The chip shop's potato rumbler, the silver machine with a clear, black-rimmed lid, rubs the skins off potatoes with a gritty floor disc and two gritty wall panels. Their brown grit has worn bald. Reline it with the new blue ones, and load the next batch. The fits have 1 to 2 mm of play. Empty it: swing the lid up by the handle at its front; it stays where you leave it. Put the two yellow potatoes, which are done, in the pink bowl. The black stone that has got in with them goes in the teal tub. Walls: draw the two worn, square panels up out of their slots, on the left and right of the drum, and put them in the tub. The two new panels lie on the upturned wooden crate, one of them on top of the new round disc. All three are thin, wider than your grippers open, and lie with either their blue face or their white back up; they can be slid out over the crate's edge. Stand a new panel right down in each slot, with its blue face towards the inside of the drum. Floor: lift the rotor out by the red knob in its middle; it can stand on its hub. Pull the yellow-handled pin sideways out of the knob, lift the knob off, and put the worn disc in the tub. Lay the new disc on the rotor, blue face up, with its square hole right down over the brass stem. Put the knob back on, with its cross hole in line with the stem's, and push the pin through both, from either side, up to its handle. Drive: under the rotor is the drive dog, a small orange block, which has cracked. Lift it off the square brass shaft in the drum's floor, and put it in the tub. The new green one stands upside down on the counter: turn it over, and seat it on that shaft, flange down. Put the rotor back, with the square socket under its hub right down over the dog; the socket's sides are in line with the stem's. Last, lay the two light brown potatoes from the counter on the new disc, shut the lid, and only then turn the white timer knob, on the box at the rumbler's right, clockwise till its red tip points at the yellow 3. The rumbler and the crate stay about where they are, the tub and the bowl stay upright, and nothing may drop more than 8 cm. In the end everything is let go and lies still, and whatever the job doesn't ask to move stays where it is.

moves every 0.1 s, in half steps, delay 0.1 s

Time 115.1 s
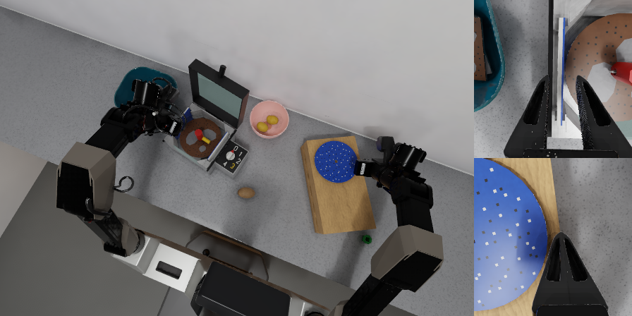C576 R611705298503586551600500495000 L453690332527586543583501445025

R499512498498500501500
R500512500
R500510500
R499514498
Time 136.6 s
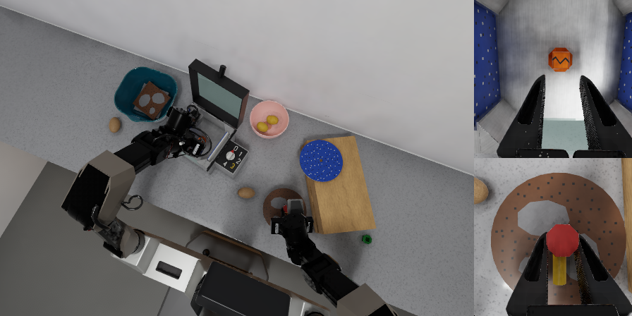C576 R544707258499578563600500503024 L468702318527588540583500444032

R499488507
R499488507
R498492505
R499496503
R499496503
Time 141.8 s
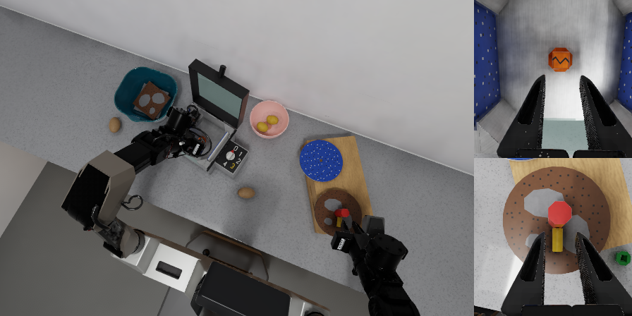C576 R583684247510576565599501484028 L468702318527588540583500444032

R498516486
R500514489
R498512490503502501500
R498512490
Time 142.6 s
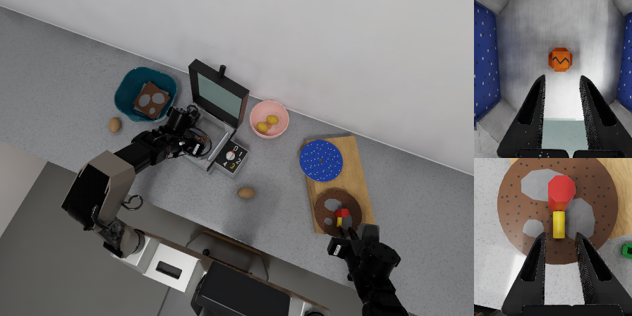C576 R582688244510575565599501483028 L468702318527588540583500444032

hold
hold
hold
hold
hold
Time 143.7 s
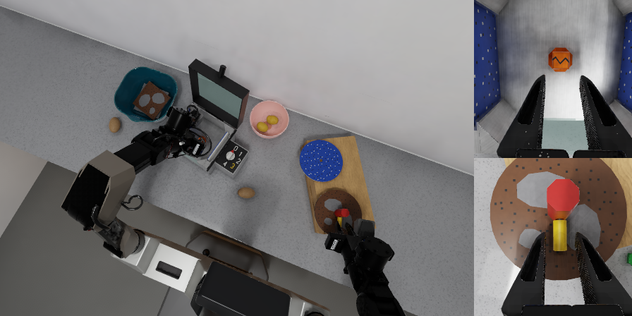C576 R583695248511574566598501483028 L468702318527588540583500444032

R501514502
R500502500500500500494
R500500500500500500494
R498500501500500500489
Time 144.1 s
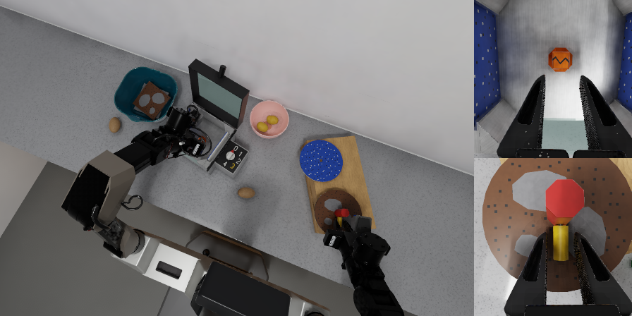C576 R583698249511575565598501483023 L468702318527588540583500444032

R498500501499500498489
R500500500500500500490
R500500500500500500492
R500500500500500500493
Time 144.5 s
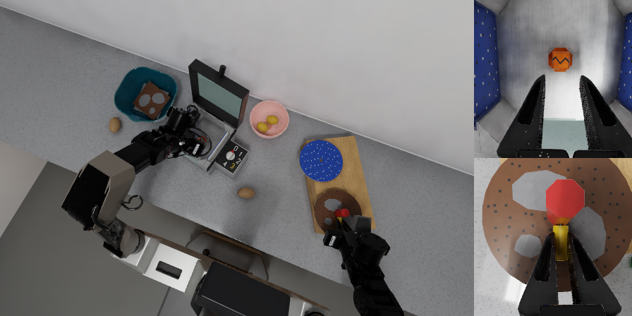C576 R583698249511575565598501483012 L468702318527588540583500444032

R500500500500500500494
R500500500500500500495
R500500500500500500504
R497500482
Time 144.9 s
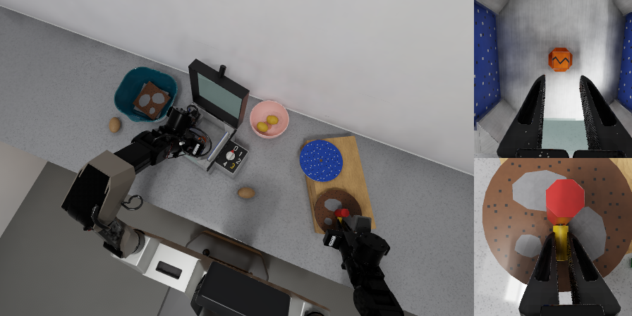C576 R583698249511575565598501483012 L468702318527588540583500444032

R494500466
R494500470
R496498476
R496498476
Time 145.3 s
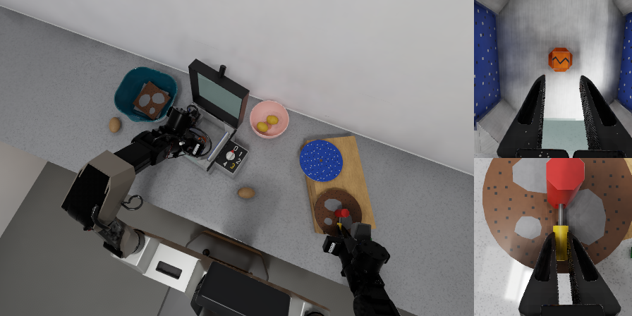C576 R582698244511575565599501483012 L468702318527588540583500444032

R496498476
R497500482
R498490484
R497478482
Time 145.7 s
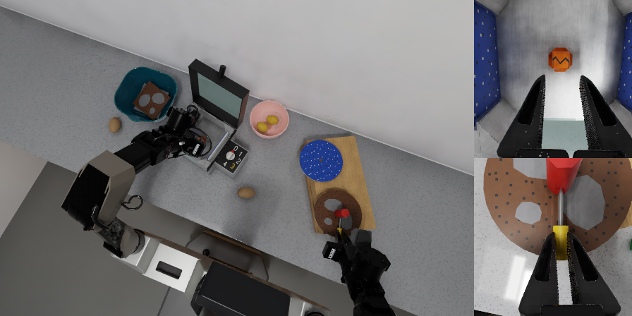C576 R582697239511575565599501483012 L468702318527588540583500444032

R497480488
R500488500
hold
hold
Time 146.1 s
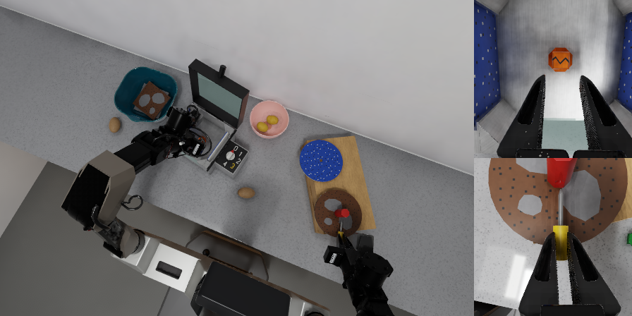C576 R582694238511575566598501483013 L468702318527588540583500444032

hold
R522498510498506501500
R545498520496514502500
R557496539496518500500
R554496551496518500500
R546496552496516502500
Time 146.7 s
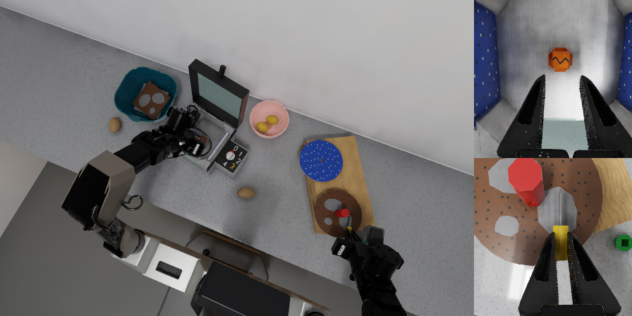C576 R590694245517576562596501473013 L468702318527588540583500444032

R541500557498516501500
R539500562497518499500
R537502567496518502500
R523502545498510501500
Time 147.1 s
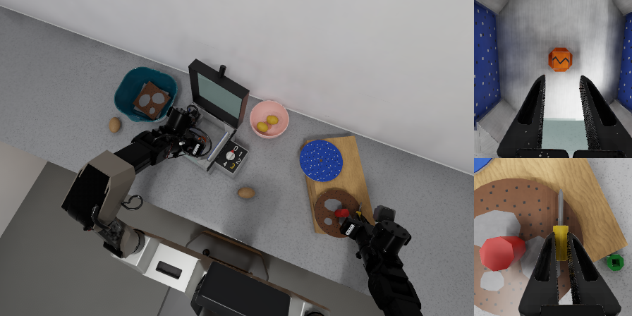C576 R598694256523578558592502461013 L468702318527588540583500444032

R517504547499510498500
R516506558499516498500
R514508570500514500500
R507518569497512499500
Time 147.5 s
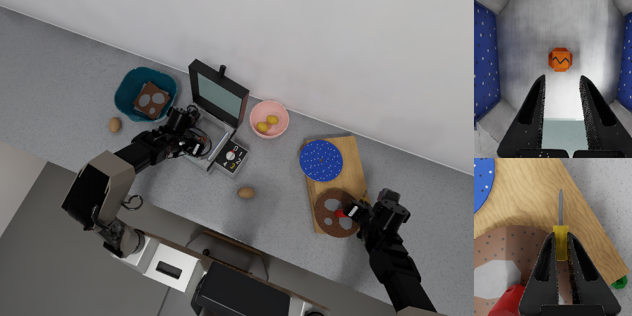C576 R602695267529578555588501453013 L468702318527588540583500444032

R506522571499514498500
R500522567499512498500
R499530550499510498500
R497536540500508500500
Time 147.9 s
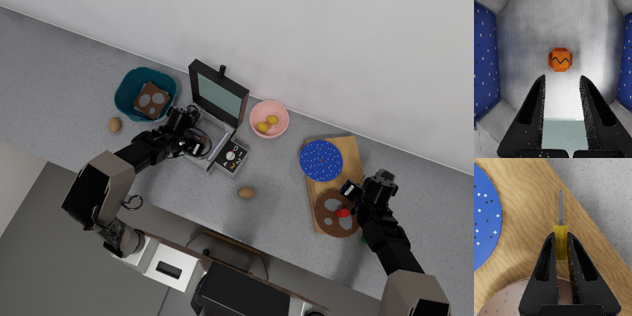C576 R603699279535578551583499444013 L468702318527588540583500444032

R499540524
R498542512
R499526503
R499512498
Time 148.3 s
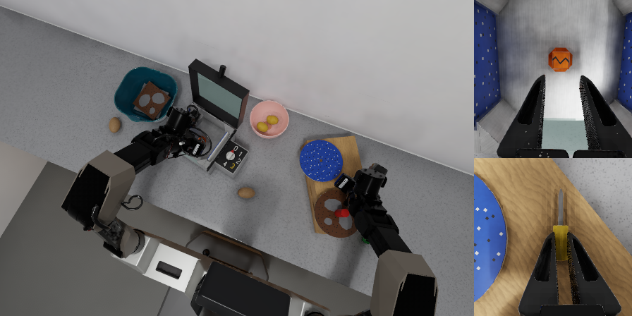C576 R602706282536579551582499443013 L468702318527588540583500444032

R500502500500500500516
R500500500500500500516
R500500500500500500510
hold
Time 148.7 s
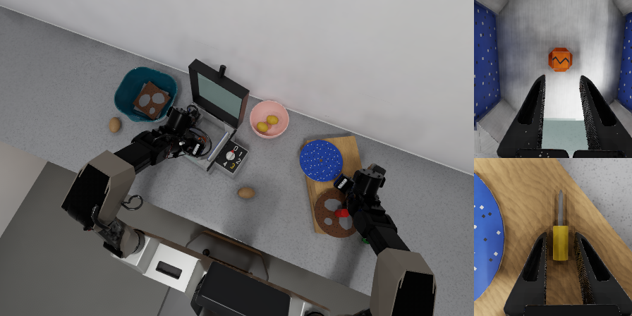C576 R602707282536579550582499443027 L468702318527588540583500444032

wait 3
R498476494
R494452492
R493438494
R494440496
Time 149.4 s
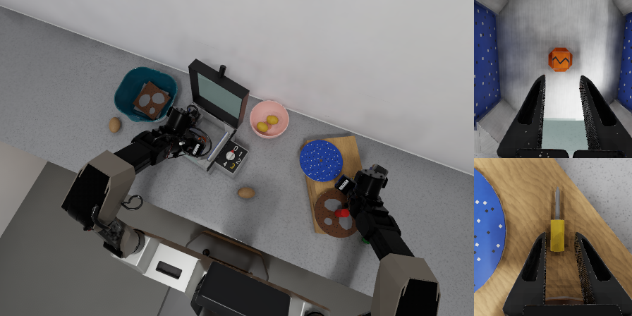C576 R602700280536579550582499443027 L468702318527588540583500444032

R497468497
R497488499
hold
hold
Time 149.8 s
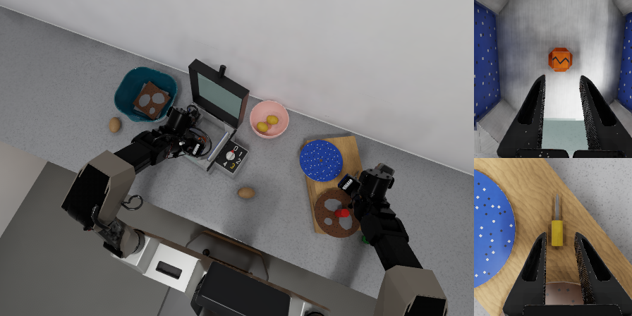C576 R601696280536578551582500443027 L468702318527588540583500444032

hold
R489486479502492499513
R477470460504484498513
R464450439506476498507
R457442429510472498500
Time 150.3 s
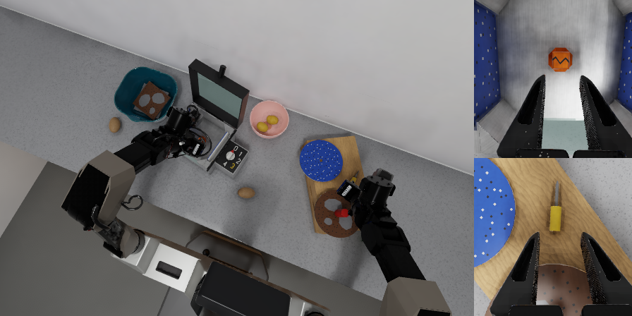C576 R597691273532577555587499451039 L468702318527588540583500444032

R461450427510474498500
R465462432508476499500
R472474449504480500500
R474486454504484500500
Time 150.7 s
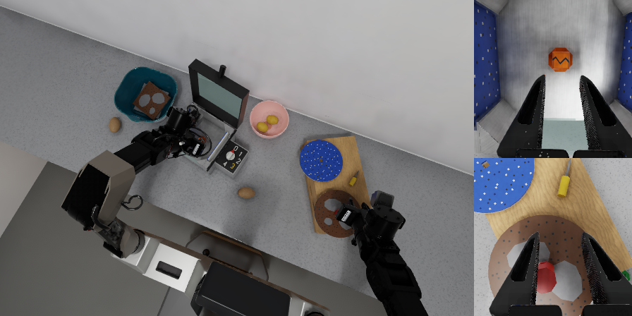C576 R590683261522574564594501467039 L468702318527588540583500444032

R478494457504484498500
R479500461504486498500
R483496470504488500500
R487498479502490499500
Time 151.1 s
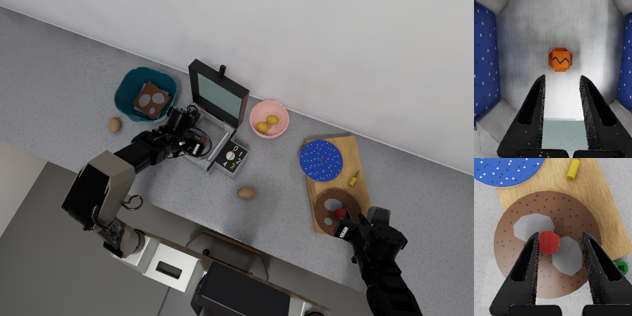C576 R586682253516572567597501476039 L468702318527588540583500444032

R490498482502494499500
R491500484502494499500
R492500486502494499500
R493500488502494499500
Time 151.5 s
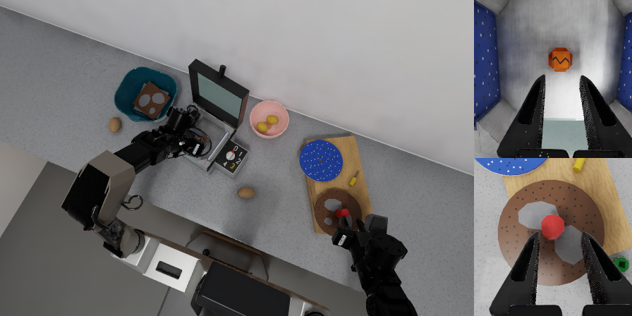C576 R585682250514572568598500479039 L468702318527588540583500444032

R490500487502494499500
R490500487502494499500
R494500492
R497500497
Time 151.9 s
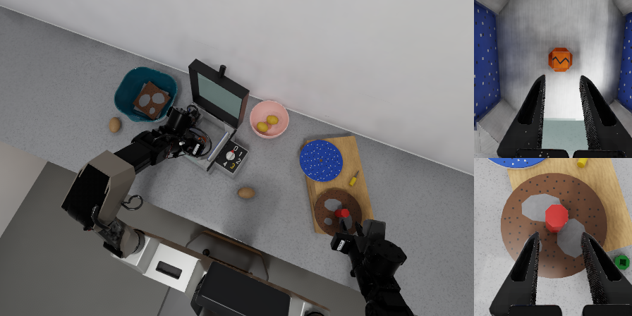C576 R583683248512571569598500482039 L468702318527588540583500444032

hold
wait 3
R499518509503498501500
R501536519
R505546522
